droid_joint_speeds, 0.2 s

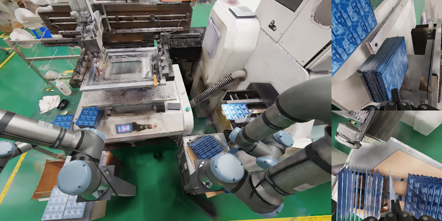R joints -135 -108 -155 -4 101 12, 150 -570 134, 17 10 -98, -83 -53 -19, 2. L joints -3 -128 -118 -71 41 55, 351 648 159, 74 -51 -44, 37 -25 90, 0. Camera -92 -32 998, 55 -6 -83, -7 -100 2

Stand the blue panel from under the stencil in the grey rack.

[0.00, -0.11, 0.01, 0.10, 0.00, 0.01, 1.00, 0.00, 0.00, 0.00, 0.00, 0.00, 0.00, 1.00]
